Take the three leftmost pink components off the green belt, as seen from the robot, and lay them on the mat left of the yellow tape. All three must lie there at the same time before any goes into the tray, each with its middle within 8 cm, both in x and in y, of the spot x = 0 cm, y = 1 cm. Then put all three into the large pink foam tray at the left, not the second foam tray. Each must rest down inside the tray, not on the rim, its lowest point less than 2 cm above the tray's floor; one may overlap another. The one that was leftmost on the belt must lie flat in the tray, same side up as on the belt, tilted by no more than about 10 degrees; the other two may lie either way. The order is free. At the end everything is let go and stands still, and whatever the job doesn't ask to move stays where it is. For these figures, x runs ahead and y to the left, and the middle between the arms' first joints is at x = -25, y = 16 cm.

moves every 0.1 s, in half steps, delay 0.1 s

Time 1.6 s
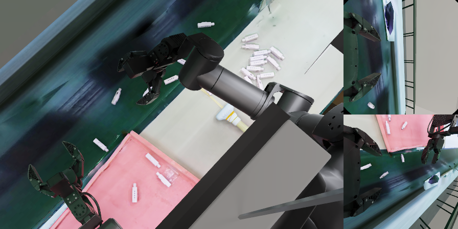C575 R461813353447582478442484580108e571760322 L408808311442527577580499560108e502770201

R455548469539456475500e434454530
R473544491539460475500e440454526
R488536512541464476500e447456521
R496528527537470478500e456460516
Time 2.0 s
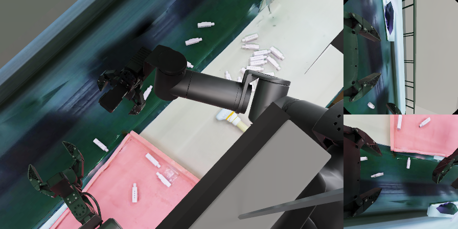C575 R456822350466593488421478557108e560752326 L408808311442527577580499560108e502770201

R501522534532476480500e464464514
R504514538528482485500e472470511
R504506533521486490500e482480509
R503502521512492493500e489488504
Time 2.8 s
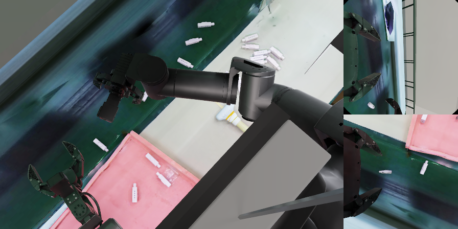C575 R457826358480598508409479536108e552745330 L408808311442527577580499560108e502770201

hold
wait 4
R500504500500500500469
R500508500500500500469
R500514500499500497460
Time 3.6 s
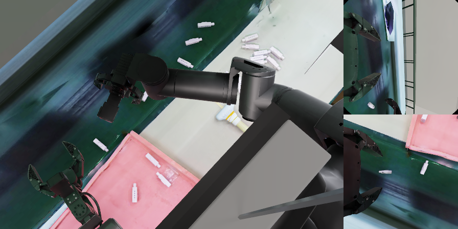C575 R457826358480598508409478537098e552745329 L408808311442527577580499560108e502770201

R499514497499500497460
R497512501500500500460
R497514501500500500469e495490506
R498516499500500500481e493488505
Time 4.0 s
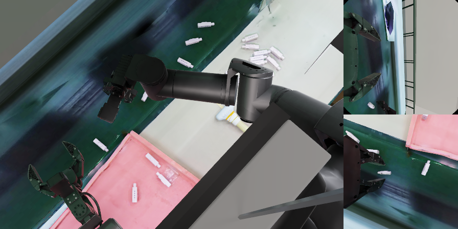C575 R457830357481598506410480537040e551744329 L408808311442527577580499560108e502770201

R501516507503498499492
R502514505
R500508500
R498504499500500500466
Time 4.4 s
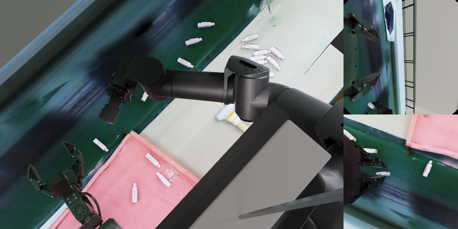C575 R457833358481598508409479537033e550743329 L408808311442527577580499560108e502770201

R498502499500500500466
R501500498500500500476
R501500498500500500487
R502500501500500500487
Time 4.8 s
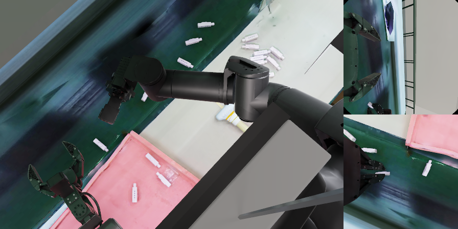C575 R457833358480598507409479537013e549743329 L408808311442527577580499560108e502770201

R502500501501500498487
R502488501
R502476501
R499470502
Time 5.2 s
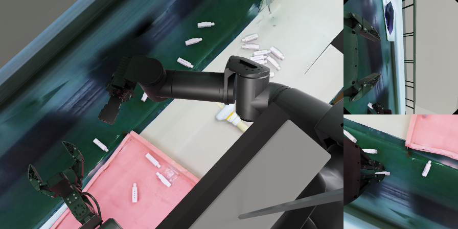C575 R457830358481598508409480537013e550743330 L408808311442527577580499560108e502770201

R499478502e510490521
R499478502e510488521
R499470506
R496466503
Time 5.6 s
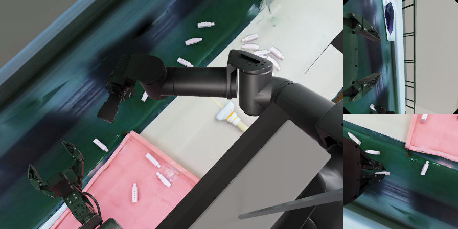C575 R457827358481598508409480537013e552742332 L408808311442527577580499560108e502770201

R497466501
R498470504
R498482504
R498492504
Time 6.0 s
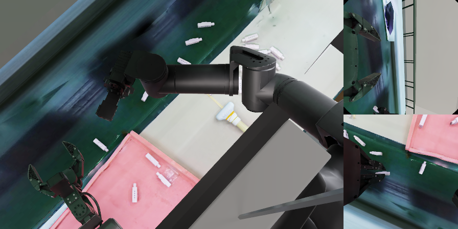C575 R457821358481598508409480537013e553741334 L408808311442527577580499560108e502770201

R498496504
R498496504
R499496502
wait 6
R503500499e504502502
R510502498503502499490e510504503
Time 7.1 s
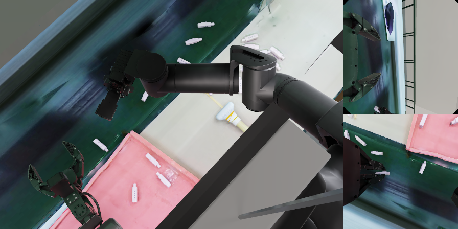C575 R457820358481598508409479537013e554741335 L408808311442527577580499560108e502770201

R525504495504504496490e519508507
R539510484506502492490e529514510
R551512474508502493490e537516511
R563514462506504492490e547518514
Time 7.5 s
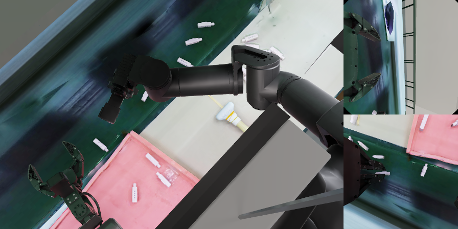C575 R463821356485598513410481539013e559743337 L408808311442527577580499560108e502770201

R579516448504504491490e551520514
R588518434503504490490e556518514
R602522421498504490490e558518513
R611520410494504490490e561516512
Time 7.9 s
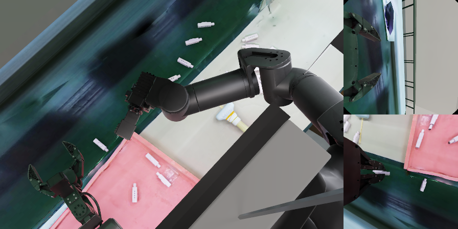C575 R480823345491598516411485543013e569746340 L408808311442527577580499560108e502770201

R622518402490504488490e562512510
R625514397487506487490e558510509
R625510397484506488490e555508507
R619504403483506489490e555504507
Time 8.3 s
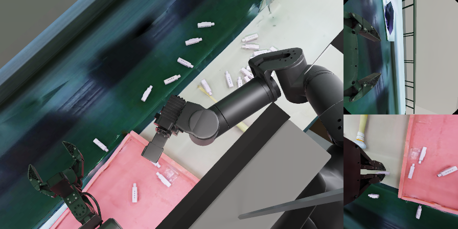C575 R505825325500600507413496549013e580748342 L408808311442527577580499560108e502770201

R612498413483504489490e548502506
R595494426485504490490e540502504
R572494444488504492490e529502501
R544498466493502496490e518500500
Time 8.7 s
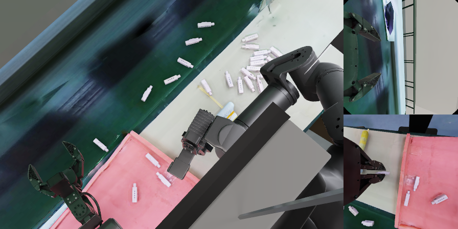C575 R523824311506600497415507552013e588748343 L408808311442527577580499560108e502770201

R519500485e509500500
R507502495
R504502497
R504502497
